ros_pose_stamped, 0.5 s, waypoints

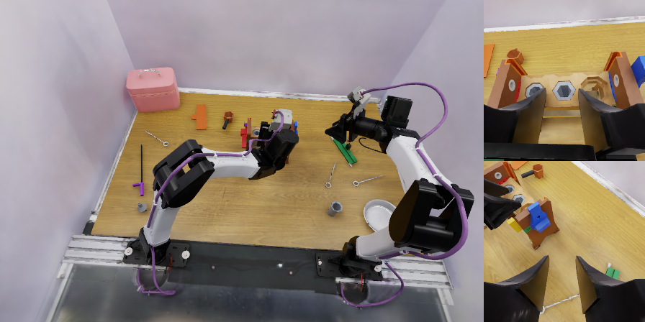R 397 -243 204, 61 70 -37, 75 -66 0, 39. L 409 -43 145, 98 2 -20, 1 -100 -9, 45. Camera -171 36 843, 54 2 -84, 6 -100 2
right_pose: {position: {x: 0.3975, y: -0.2431, z: 0.2044}, orientation: {x: -0.753, y: -0.342, z: -0.511, w: 0.233}}
right_gripper: {position: 0.0392}
left_pose: {position: {x: 0.4094, y: -0.0427, z: 0.1450}, orientation: {x: -0.773, y: 0.026, z: -0.632, w: 0.036}}
left_gripper: {position: 0.0455}

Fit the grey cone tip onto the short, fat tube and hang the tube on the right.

right_pose: {position: {x: 0.3974, y: -0.2431, z: 0.2044}, orientation: {x: -0.753, y: -0.342, z: -0.511, w: 0.233}}
right_gripper: {position: 0.0400}
left_pose: {position: {x: 0.3907, y: 0.0241, z: 0.2163}, orientation: {x: -0.814, y: 0.173, z: -0.550, w: 0.075}}
left_gripper: {position: 0.0432}
